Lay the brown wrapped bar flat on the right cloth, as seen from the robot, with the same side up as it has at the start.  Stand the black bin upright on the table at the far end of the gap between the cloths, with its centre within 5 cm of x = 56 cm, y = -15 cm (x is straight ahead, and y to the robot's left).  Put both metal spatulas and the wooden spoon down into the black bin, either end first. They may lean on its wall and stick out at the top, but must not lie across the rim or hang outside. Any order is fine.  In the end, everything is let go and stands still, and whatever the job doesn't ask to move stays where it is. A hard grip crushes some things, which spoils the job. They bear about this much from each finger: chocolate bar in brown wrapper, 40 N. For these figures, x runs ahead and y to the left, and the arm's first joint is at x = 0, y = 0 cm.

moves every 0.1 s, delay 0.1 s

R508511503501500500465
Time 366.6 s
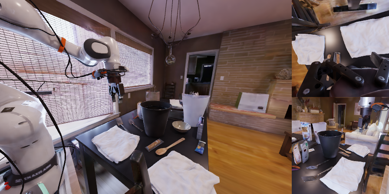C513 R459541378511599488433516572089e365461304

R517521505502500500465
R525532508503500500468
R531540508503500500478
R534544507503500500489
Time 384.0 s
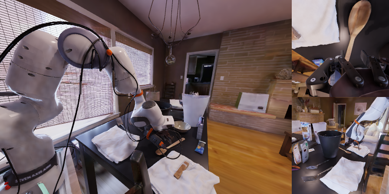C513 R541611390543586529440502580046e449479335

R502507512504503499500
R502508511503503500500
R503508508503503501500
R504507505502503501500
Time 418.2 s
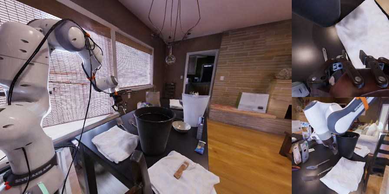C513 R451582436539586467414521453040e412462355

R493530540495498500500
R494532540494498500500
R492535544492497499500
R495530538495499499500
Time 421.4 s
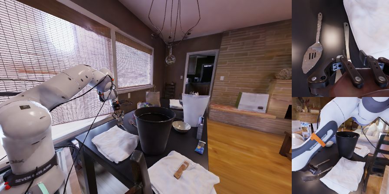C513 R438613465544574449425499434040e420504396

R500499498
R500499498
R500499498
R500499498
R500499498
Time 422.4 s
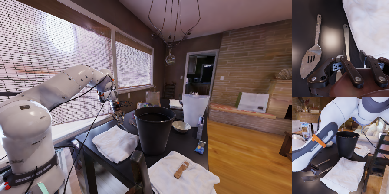C513 R440614463545573448424499435040e420505396

R505525498503500502500
R503523500503500502500
R503521501503500502500
R502517502503499502500
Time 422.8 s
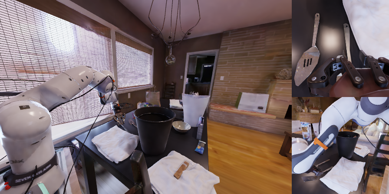C513 R442619461545572447424499435040e421506396

R501516503503499502500
R500516503503499502500
R500516503503499502500
R500516503503499502500
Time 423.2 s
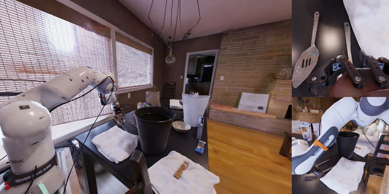C513 R442621461544572447424499435040e422507397

R500515503503499502500
R500514504503499502500
R499512504503499502500
R499511504502499502500
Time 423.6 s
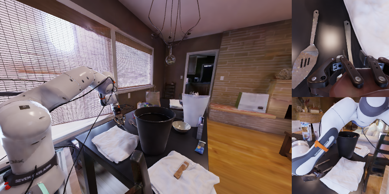C513 R442623461544573448424499435040e422508397

R500510504
R500510504
R500509504
R500508503
R500506502502500501460
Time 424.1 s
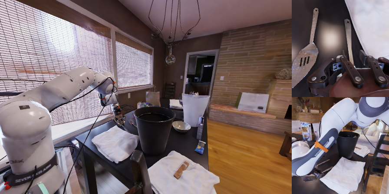C513 R442624461544574449424500435040e422508397

R500503501501500500460
R500501500501500500463
R499499500500500500473
R499499500500500500484
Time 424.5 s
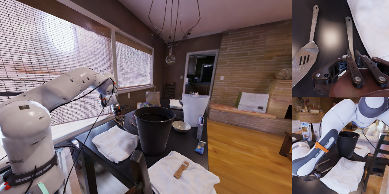C513 R442626462544574449425500434014e422509397

R499499499500500500488
R499499499500500500488
R499499499500500500488
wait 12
R501485500
R501471500
R503449499501501501490
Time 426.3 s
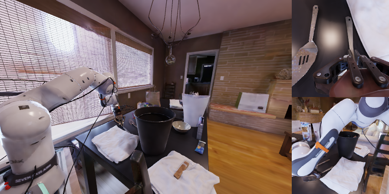C513 R442625462544574450425500434012e422507396

R503430496502502502490
R504418491502503504490
R506412487502502505490
R507412485502502505490
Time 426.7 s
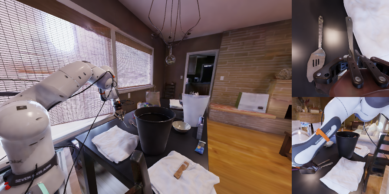C513 R443608463541578453423503437012e423497391

R506414484502502505490
R505417484503501506490
R504418485503501506490
R505418484503501507490
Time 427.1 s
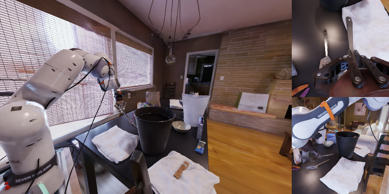C513 R446581461536583457420504440012e421481379

R506418484503501507490
R510419482503501507490
R514421479504501507490
R520426473505501508490
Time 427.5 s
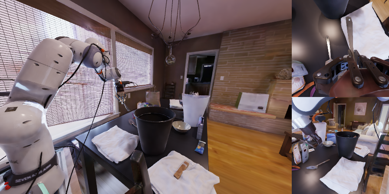C513 R449561457531586460418504443012e418472370

R526430468506501509490
R528444465505500508490
R528455466505499507490
R526465469505498507490
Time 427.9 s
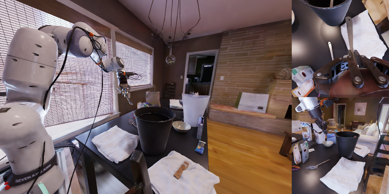C513 R458543448525590464415502447012e414464359

R517477480505497505490
R519482481505497505490
R522484480506497505490
R527483476506497505490
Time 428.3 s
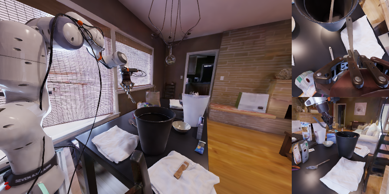C513 R465537440521592466414501449012e410460352

R522484482506496504490
R524485480506496504490
R524487480506496504490
R528488476507496505490
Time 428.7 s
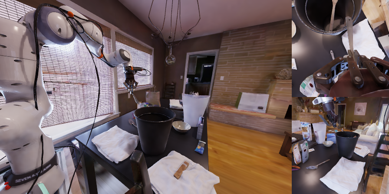C513 R473535432518593469413500450012e407458347

R522489483506496504490
R524489482507496504490
R524489482507495504490
R528488479507495504490
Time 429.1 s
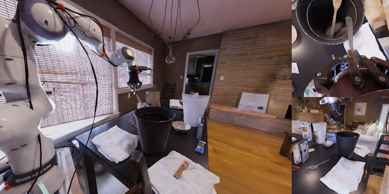C513 R483534423515595473413500451012e405457344

R522488485506495503490
R524488484507496503490
R525488484507496503490
R528488482507496504490
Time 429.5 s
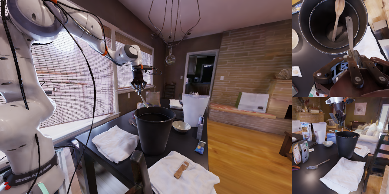C513 R490533415513596475412500452012e404456341

R523489486507495503490
R521489490507495503490
R518490494506495502490
R515489496506495502490
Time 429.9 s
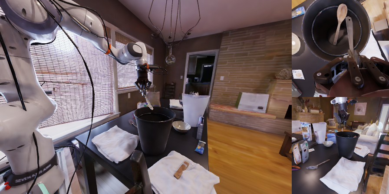C513 R498533408511597478412499453012e405456340

R514489497505495502490
R512489499505495502490
R511490502505494502490
R510489504505494502490
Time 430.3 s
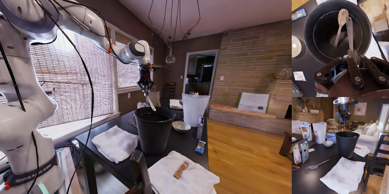C513 R502533403509597480411499454012e405456339

R509489505505494501490
R509489505505495501490
R510489505505495501490
R508489506505495501490
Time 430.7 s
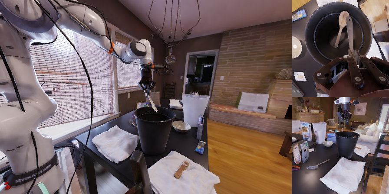C513 R504533401509598481412499453012e405456338

R506489508504495501490
R504489510504495501490
R503489512504494501490
R503489512504494501490
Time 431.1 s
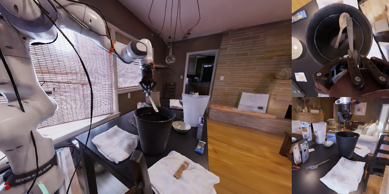C513 R505533400509598481411499454012e406456338

R503489512504494501490
R503490510503496501490
R503492507502497501490
R502496504
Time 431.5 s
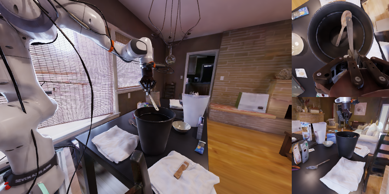C513 R505530402509598484413500450012e406456338

R501500502
R500502501
R499503501
R499503501
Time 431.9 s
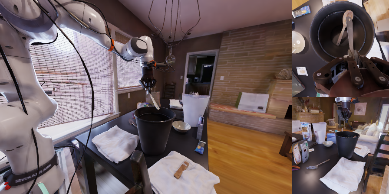C513 R506529403509598486414501449012e406456338

R499502501
hold
hold
hold
